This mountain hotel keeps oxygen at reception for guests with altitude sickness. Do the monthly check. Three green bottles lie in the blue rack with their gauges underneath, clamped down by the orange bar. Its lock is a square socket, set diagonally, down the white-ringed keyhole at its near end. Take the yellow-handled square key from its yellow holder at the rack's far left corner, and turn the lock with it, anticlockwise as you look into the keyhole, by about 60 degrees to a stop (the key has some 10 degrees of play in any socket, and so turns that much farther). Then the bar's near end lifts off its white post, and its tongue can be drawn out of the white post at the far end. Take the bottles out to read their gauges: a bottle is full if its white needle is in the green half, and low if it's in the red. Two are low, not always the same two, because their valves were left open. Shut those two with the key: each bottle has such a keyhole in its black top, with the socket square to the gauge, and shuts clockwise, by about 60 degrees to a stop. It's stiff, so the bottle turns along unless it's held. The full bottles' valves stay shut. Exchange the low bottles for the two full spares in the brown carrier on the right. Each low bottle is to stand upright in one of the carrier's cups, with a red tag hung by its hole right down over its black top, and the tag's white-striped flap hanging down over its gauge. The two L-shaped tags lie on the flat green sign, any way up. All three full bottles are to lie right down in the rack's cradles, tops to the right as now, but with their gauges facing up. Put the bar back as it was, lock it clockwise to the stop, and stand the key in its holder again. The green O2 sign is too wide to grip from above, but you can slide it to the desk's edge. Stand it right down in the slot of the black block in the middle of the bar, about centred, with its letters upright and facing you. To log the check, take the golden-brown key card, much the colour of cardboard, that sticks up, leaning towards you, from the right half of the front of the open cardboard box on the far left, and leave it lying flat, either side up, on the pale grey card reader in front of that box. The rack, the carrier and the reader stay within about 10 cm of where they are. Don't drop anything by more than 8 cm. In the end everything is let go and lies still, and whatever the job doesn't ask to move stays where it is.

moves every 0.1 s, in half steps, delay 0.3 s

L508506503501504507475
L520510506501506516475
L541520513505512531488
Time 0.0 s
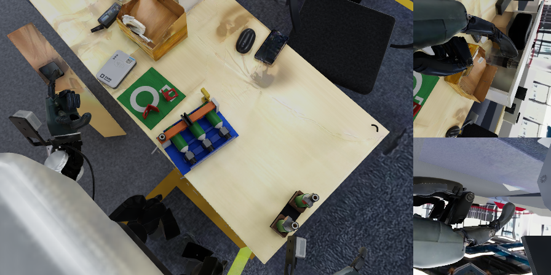C573 R577682229548582532564443551097e492665165 L418657328570449550559503419120e404656234

L559530517508520545500e463516539
L566534522510522552494e449516548
L569534522510524555495
L572534522510524555493
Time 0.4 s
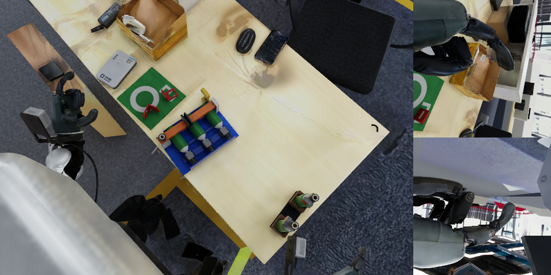C573 R577682229548582532564443551097e492665165 L426661331584466542549518415094e400658238

L571534523510524555495
L571534523508524554494e456508563
L571534523510524555500e457506570
L571534520510526555494
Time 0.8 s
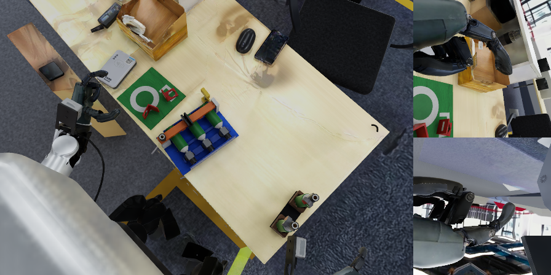C573 R577682229548582532564443551097e492665165 L441669335597503524521540411082e392661249

L571532523510524555495
L573530523510524555493
L573528523511524554500
L573528523511524554494
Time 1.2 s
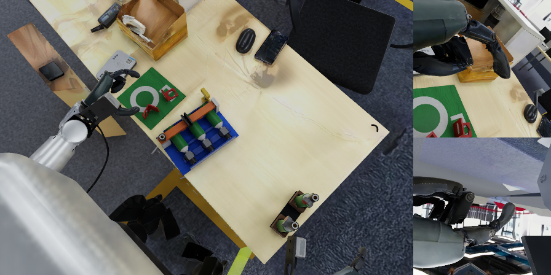C573 R577682229548582532564443551097e492665165 L455677339590542509487546412071e386662263

L575528525511524554495
L575528525511524554494
L575528525510524555500
L576528526510524555493
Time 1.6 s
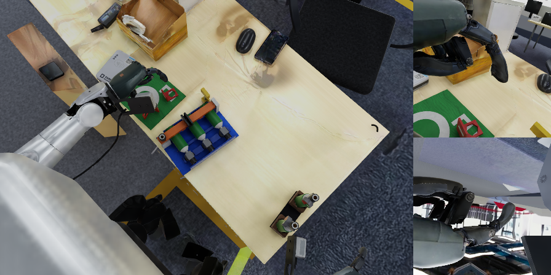C573 R577682229548582532564443551097e492665165 L470685343566575499454539421060e389662280

L578526527511524554495
L575524527511522551494
L572522525511522548500
L556512517507516535500
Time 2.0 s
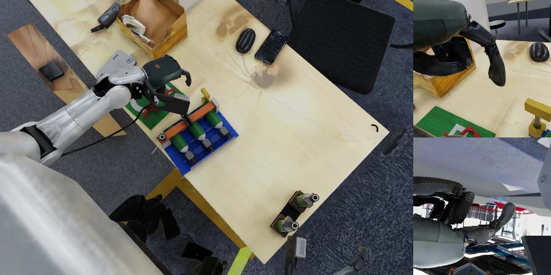C573 R577682229548582532564443551097e492665165 L485693347528596495428518433049e402660297

L540504512504510521500
L518502507503504509500
L508500500
hold
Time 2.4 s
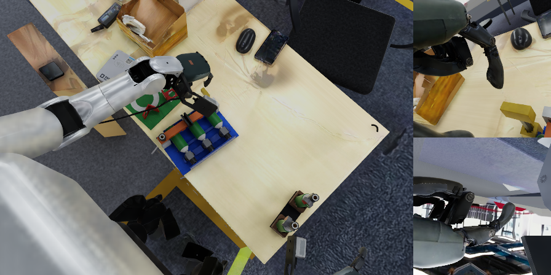C573 R577682229548582532564443551097e492665165 L495697351501600499418500442044e416655308

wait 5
L504512504
L508524509
L513540510501498501500
L515550510
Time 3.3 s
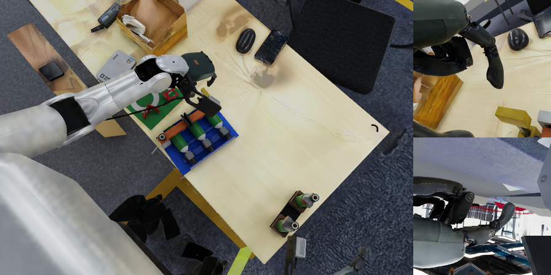C573 R577682229548582532564443551097e492665165 L497698352501600500418500443044e420653309

L508546503
L503534500
L500518500500500500460
L501506499500500500460
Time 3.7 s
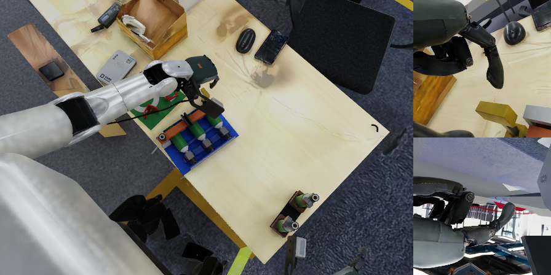C573 R577682229548582532564443551097e492665165 L499707354500600501419500442044e424652309

L501500499500500500495
hold
hold
hold
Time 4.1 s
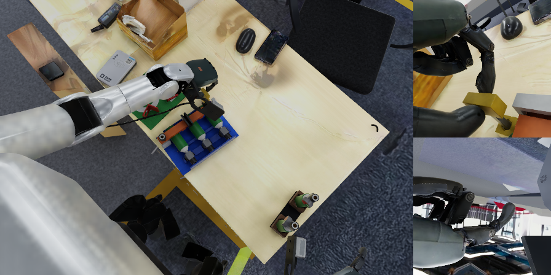C573 R577682229548582532564443551097e492665165 L499709354500600501419500442009e425652309

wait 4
L501484501
L501470501
L489446494499506499496
L477430483497514497496
L459424467496526496496
L445422453494534494496
L435436446497538497496
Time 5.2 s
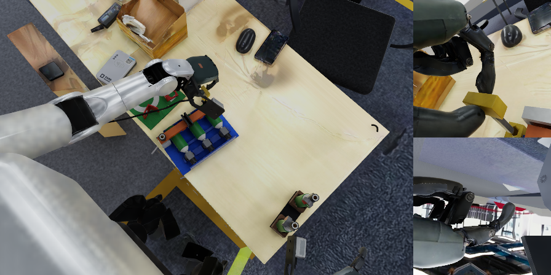C573 R577682229548582532564443551097e492665165 L497697350501600499414500449009e417652310

L431450442499540499496
L426476433501542501496
L423494430504542504496
L419510423506542509496
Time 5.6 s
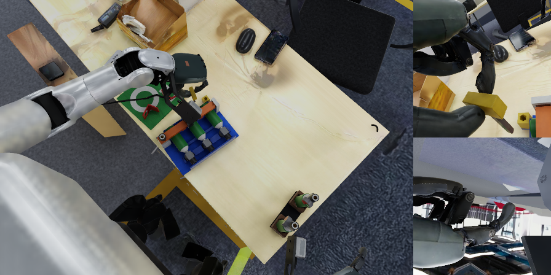C573 R577682229548582532564443551097e492665165 L487684339504600495404502472009e403651312

L417518422508542509496
L431526433507536507496
L442532447504528507496
L468534473501514504496
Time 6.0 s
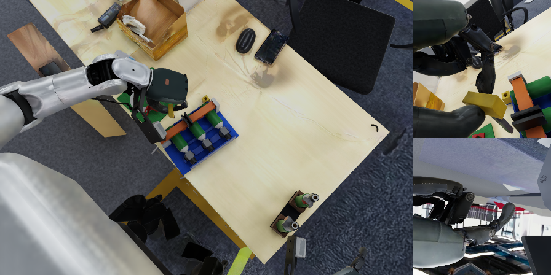C573 R577682229548582532564443551097e492665165 L471684323500600500400500503009e387647313

L487534493
L496522501
L496508499e499494507
Le497492508
